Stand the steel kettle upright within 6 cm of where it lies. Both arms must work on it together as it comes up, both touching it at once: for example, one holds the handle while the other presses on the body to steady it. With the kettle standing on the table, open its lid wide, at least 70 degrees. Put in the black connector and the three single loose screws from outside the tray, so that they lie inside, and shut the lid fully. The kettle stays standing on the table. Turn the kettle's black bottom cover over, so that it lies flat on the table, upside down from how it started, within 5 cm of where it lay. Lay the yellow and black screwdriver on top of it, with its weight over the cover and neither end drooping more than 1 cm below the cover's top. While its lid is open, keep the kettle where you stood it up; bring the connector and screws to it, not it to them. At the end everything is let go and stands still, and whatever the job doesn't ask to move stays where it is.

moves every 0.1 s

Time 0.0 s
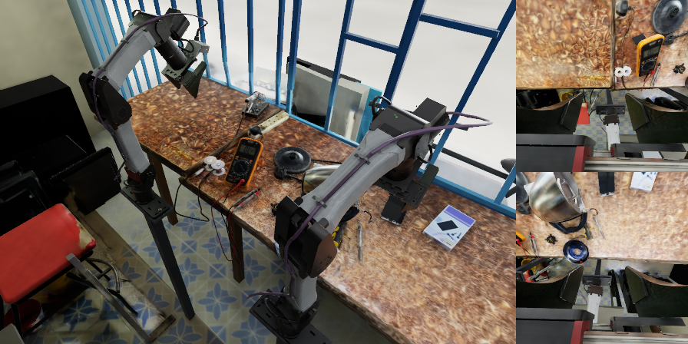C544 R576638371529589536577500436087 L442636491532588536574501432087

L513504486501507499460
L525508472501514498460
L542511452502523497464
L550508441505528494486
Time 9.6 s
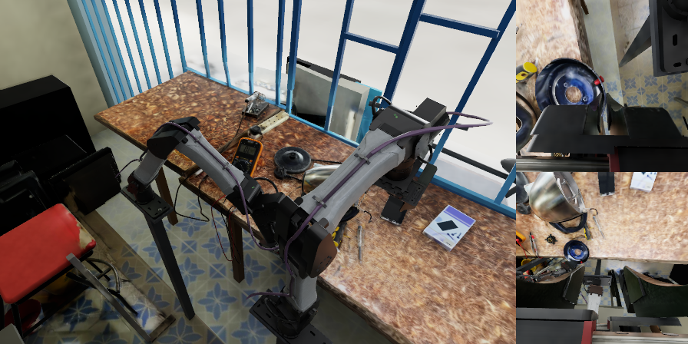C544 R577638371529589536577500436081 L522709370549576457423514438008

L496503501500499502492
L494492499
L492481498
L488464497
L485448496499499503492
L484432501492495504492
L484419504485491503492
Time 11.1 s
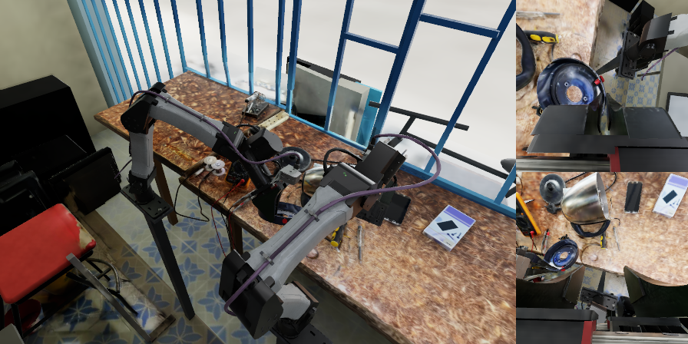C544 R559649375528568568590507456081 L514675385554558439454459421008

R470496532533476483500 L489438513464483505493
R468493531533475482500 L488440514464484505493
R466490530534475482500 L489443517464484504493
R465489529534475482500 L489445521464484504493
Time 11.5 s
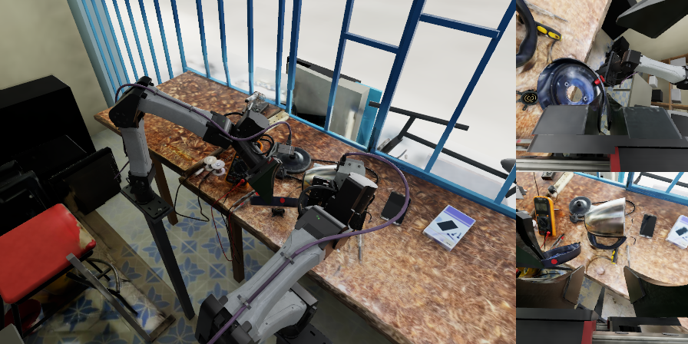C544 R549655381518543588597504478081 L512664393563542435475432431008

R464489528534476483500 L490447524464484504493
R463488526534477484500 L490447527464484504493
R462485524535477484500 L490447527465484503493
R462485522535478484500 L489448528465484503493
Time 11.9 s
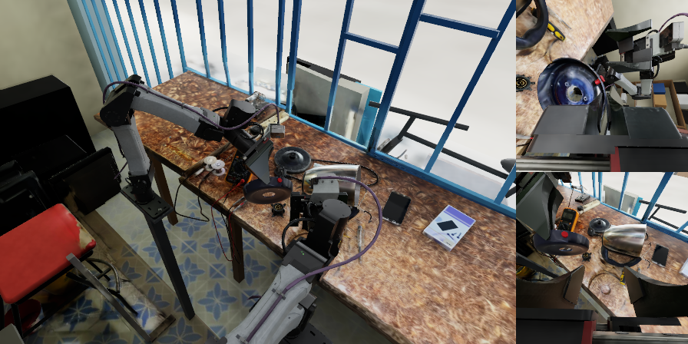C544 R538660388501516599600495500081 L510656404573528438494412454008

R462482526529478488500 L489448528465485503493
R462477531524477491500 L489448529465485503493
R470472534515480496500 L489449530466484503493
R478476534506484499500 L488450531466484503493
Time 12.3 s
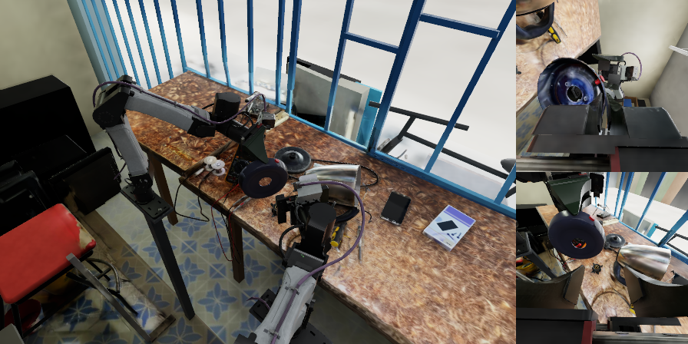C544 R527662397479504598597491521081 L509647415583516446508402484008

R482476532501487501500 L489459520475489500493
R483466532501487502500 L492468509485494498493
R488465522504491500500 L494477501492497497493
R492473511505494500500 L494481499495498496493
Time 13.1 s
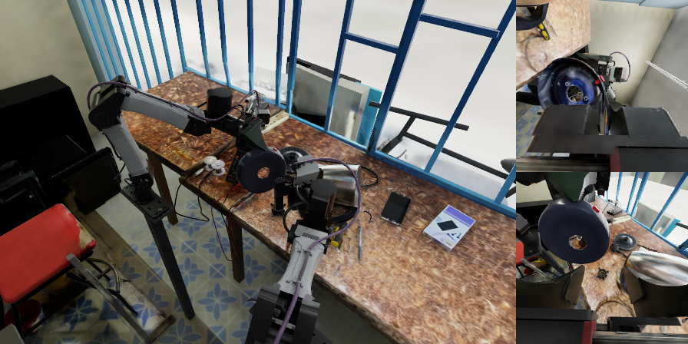C544 R523660406470510595595497531081 L508642419586509450512401501008

R494480501506497499500 L494485499499498496493
R495480501506497499500 L494486499499498496493
R495481501506497499500 L494486499499498496493
R495481501506497499500 L494486499499498496493
R495481501506497499500 L494486499499498496493
R495480501506497499500 L494486499499498496493
R495481501506497499500 L495487499500499496493
R495481501506497499500 L497490500500499497493
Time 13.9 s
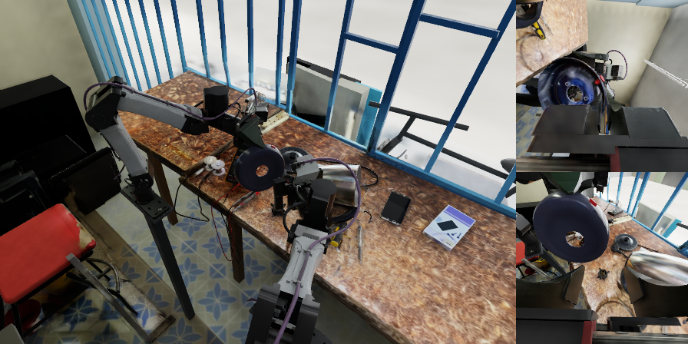C544 R523660406469510595595497531081 L506639418586507450509400502008

R496482501506498499500 L499496500
R496482501506498499500
R496482501506498498500
R496483501506498498500
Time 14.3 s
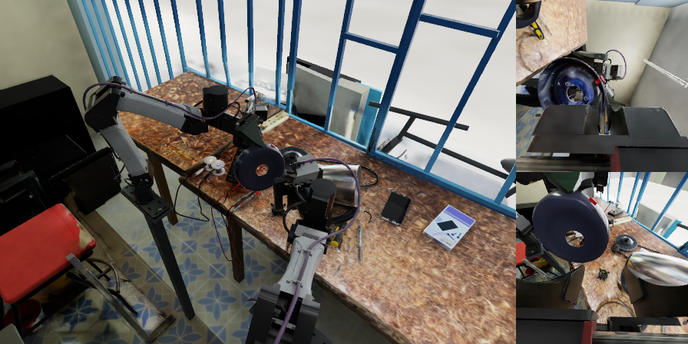C544 R523659406469509595595497532081 L506638418586506450509400502008

R497483501505498498500
R497483501505498498500
R497483501505498498500
R497484501505498499500
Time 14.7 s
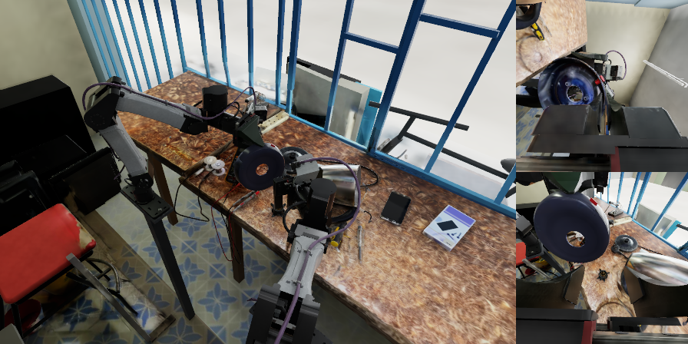C544 R523659406469509595595497532081 L506638419587506451508400502008

R497485500505498499500
R497485500505498499500
R497485501505498499500
R494480505505497498500
R491476508505495498500
R488472514505494499500
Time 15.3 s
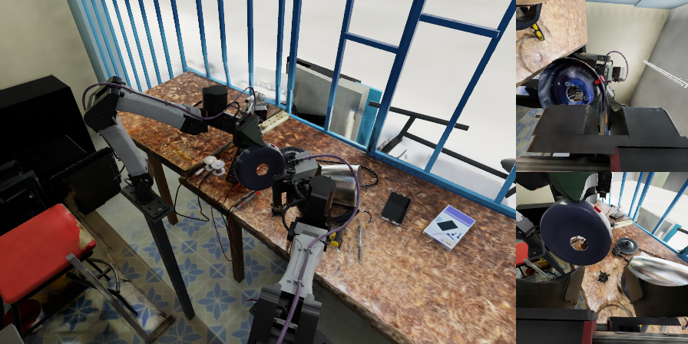C544 R521656408466507594594495534081 L506638419587506451508400502008

R487475517504493499500
R486478519503493499500
R486478519503493499500
R488480518502494500500
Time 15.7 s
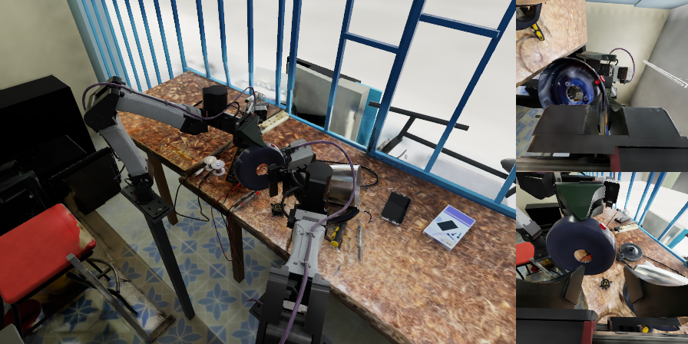C544 R517652413460508591591496540081 L506638419587506451508400502008

R490484518502495500500
R492490517500495500500
R492494517500496500500
R492496515499496500500
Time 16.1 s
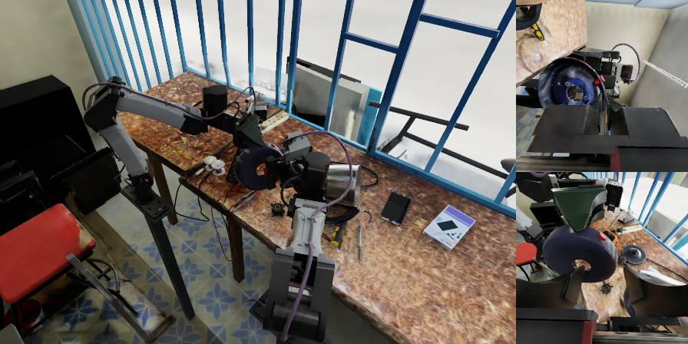C544 R515652418456511589590498544081 L506638419587506451508400502008

R492499513499496501500
R493501511499496501500
R493503511498497501500
R494499507499500500500
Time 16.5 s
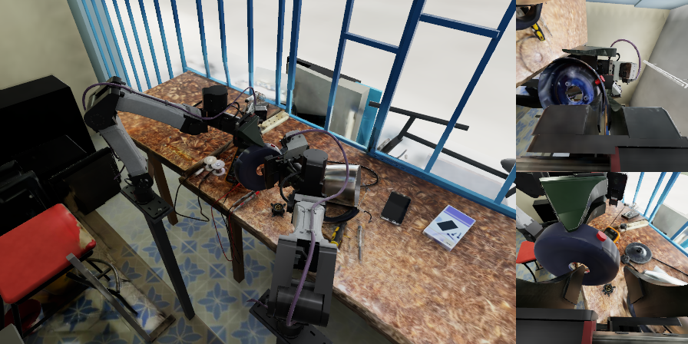C544 R513656421454514588589501546081 L506638419587506451508400502008

R496494504499503499500
R499493502499507499500
R502493500497510499500
R503493499498508499500
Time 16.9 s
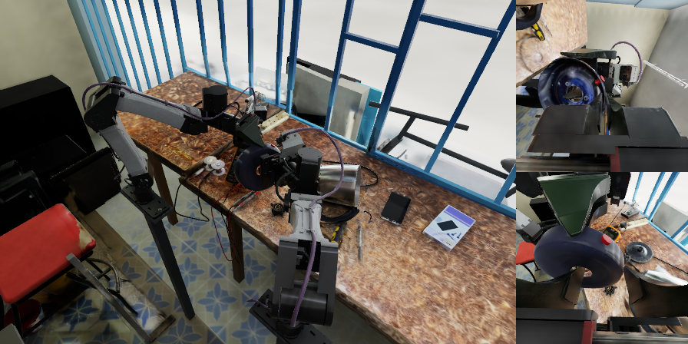C544 R512656421457516589590501543081 L506639419587506451509400502008

R504493499499506499500
R504493500500504500500
R502493500
R501492500
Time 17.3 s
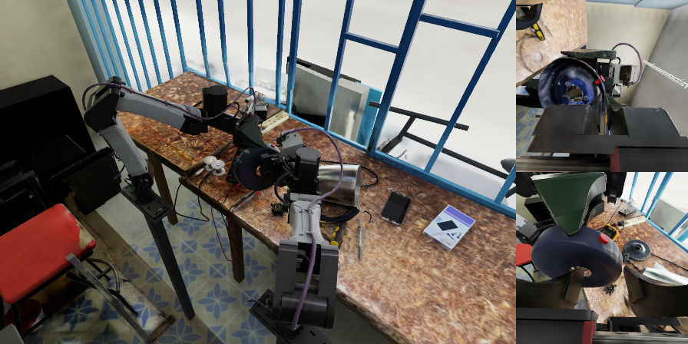C544 R512656421460518590592501540081 L506638419587506451509400502008

R501492499
R500492499
R500492499
R500492499
R500492499
R500492499
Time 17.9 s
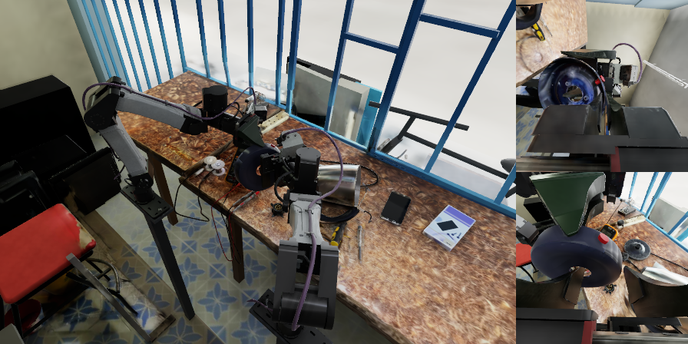C544 R512656421461518590592502540081 L506638419587506451509400502008

R500492500
R501493500
R500495501
R500497500
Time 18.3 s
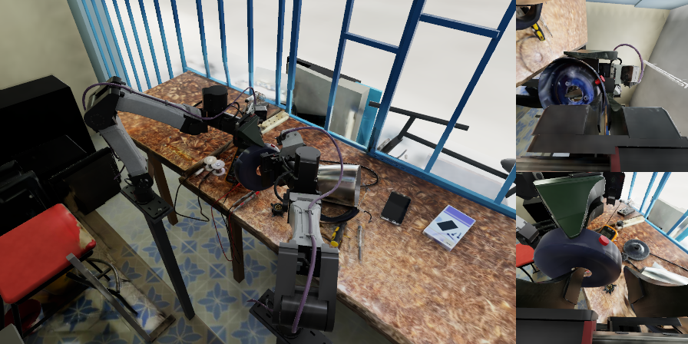C544 R512655421461518590592501539081 L506638419587506451508400502008

R500497501
R500497501
R500496501
R500496501
R500496501
R500496501
R500496501
R500497500
R500497500
R500497501
R500497500501500500460
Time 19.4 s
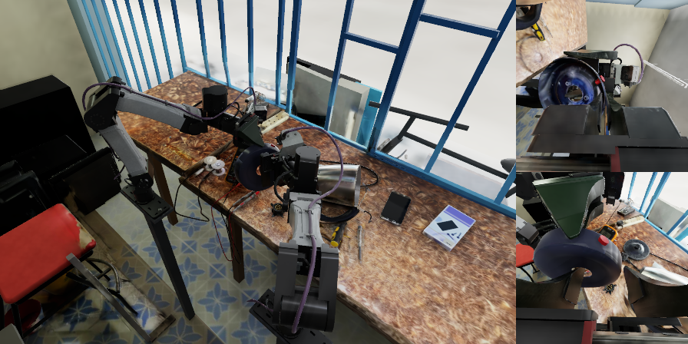C544 R513655421461518591592501539073 L506638419587506451508400502008

R500497500501500500460
R500497501501500500460
R500497501501500500460
R499497501501500500460
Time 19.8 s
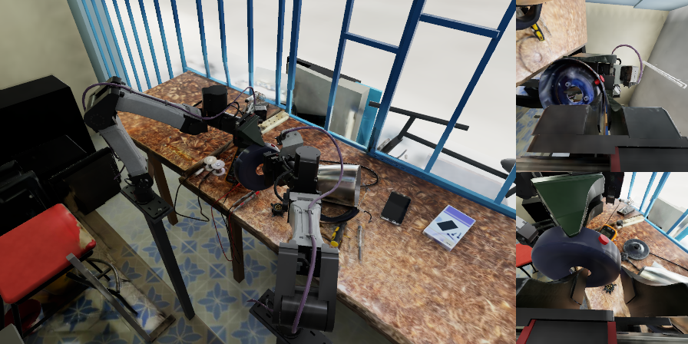C544 R513655421462518591592501539065 L506638419587506452509400503008

R500496501501500500460
R500496501
R499496501
R499497501
R500496501
R500496501
R499496501
R499497501
R500497501
R500496501
R499496501
R499497501
R500497501
R500497501
R499497501
R499497501
R500497501
R499497501
R499497501
R499497501
R499497501
R499497501
R499497501
R499497501
R500497501
R499497500
R500502499499500500490 L500500500500500500528
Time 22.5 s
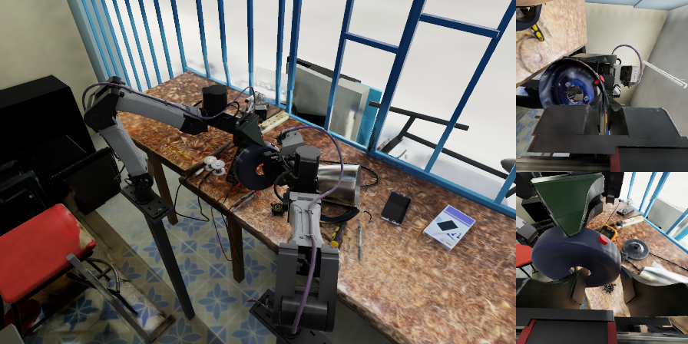C544 R513655421462518591592501538064 L506638419587506452508400502010

R500506498497500500490 L500499500500500500528
R500506498 L500500500499500500521
R502506499
R502504499 L493502507
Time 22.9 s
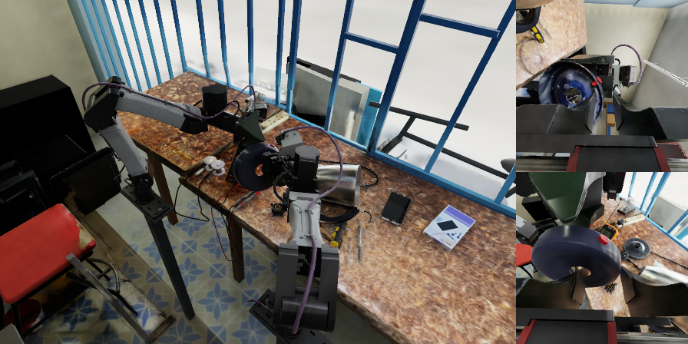C544 R512655421462519590592502539064 L507637419587505452507400501034

R502503499 L487503514
R502503499 L476503525498499502500
R502503499 L466505532498498502500
R507509488497500500490 L456507537497493504500
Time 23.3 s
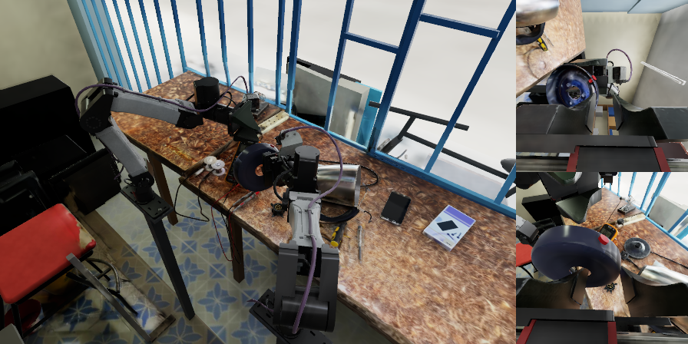C544 R512656420462520590592502539064 L501634429590502457502400499034

R512514476495499500490 L452509538496488506500
R518514465490506502490 L451509539494484507500
R520518458485512505490 L452508539493481507500
R511526457478514508490 L455512541492479508500
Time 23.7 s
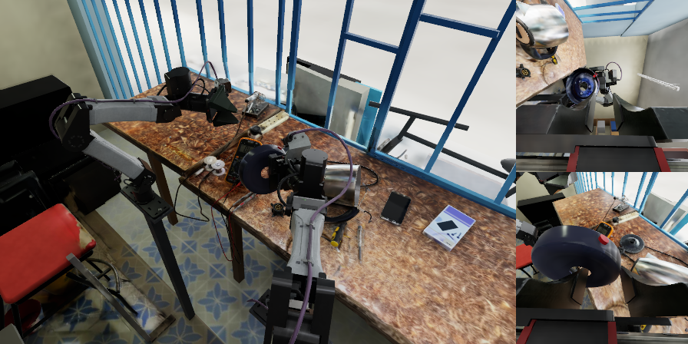C544 R517652412468521592595504532064 L485628444598499478498400496034

R507533460472518510490 L457514542490479509500
R510539463467522512490 L472520527489487509500
R512536463466524512490 L487525511488495509500
R516536463465526512490 L498528499488502509500
